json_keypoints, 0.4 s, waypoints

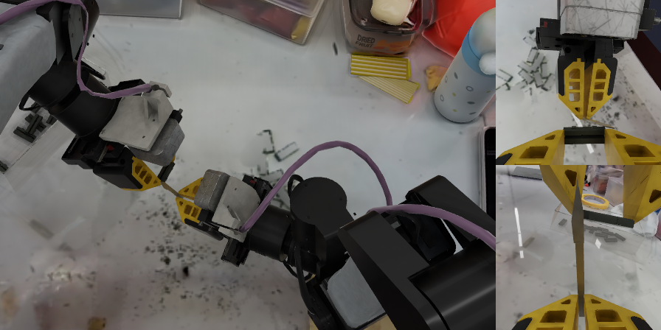R 287 29 80, 43 88 -20, 90 -39 21, 4. L 303 59 142, -32 -63 -71, -90 44 1, 27. Camera -2 0 866, 39 -5 -92, -3 -100 4
{"right": {"points": [235.3, -76.8, 104.0, 276.5, 33.4, 77.5, 297.7, 24.2, 82.5]}, "left": {"points": [341.3, 134.5, 226.8, 282.0, 69.6, 141.8, 324.1, 48.8, 141.3]}}

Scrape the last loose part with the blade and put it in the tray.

{"right": {"points": [235.2, -76.8, 103.7, 278.0, 32.5, 77.1, 295.9, 24.7, 81.3]}, "left": {"points": [338.0, 128.5, 226.9, 289.6, 58.8, 141.5, 307.3, 49.6, 141.3]}}
